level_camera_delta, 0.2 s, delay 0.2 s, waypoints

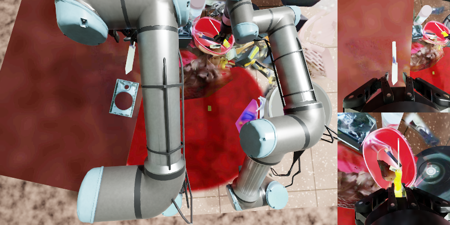R 312 743 438, 22 97 0, 84 -19 51, 27. L -153 505 298, -1 100 -1, 99 1 -16, 50. Camera 896, 1 100 6, 100 -1 0

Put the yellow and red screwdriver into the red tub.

R501536513491464491473 L500499500500500500500
